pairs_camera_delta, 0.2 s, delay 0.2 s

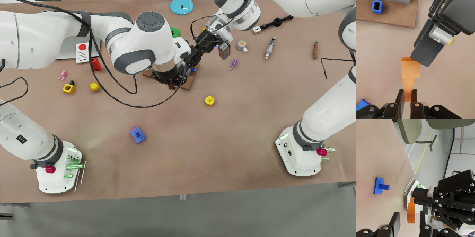R 16 -186 929, -65 75 8, -21 -7 -97, 30. L -21 -124 917, 15 33 93, 96 19 -22, 12. Camera 1057, -1 -41 -91

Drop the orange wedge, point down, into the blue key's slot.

R: position x=-19 y=+22 z=+2 rotation rx=+0.1 ry=+0.1 rz=+0.1 grip=-1 | L: position x=+0 y=+0 z=+0 grip=-12
